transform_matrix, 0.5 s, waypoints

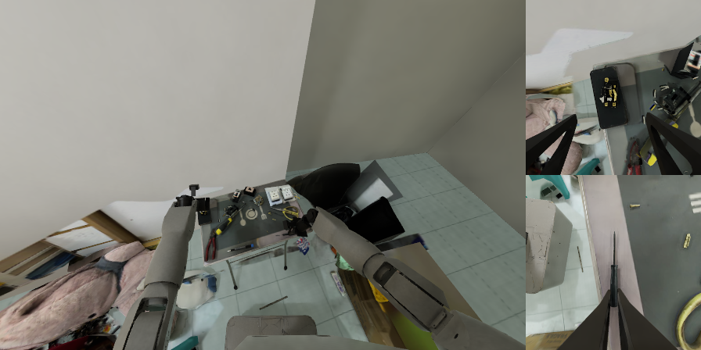R 535 -104 15, -6 48 -88, 99 12 0, 9. L 644 391 131, 48 5 -88, 9 -100 0, 89. Base. Camera 160 59 970, 64 -1 -77, -1 -100 1
right matrix: -0.102 0.993 -0.057 0.535 0.871 0.117 0.477 -0.104 0.480 -0.001 -0.877 0.015; gripper: 0.009
left matrix: 0.872 0.090 0.482 0.644 0.078 -0.996 0.045 0.391 0.484 -0.002 -0.875 0.131; gripper: 0.089
base: 0.000 0.000 0.000

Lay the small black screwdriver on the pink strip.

right matrix: -0.105 0.993 -0.056 0.536 0.870 0.119 0.478 -0.102 0.481 0.001 -0.877 0.016; gripper: 0.021
left matrix: 0.871 0.090 0.483 0.644 0.077 -0.996 0.047 0.391 0.485 -0.004 -0.875 0.131; gripper: 0.090
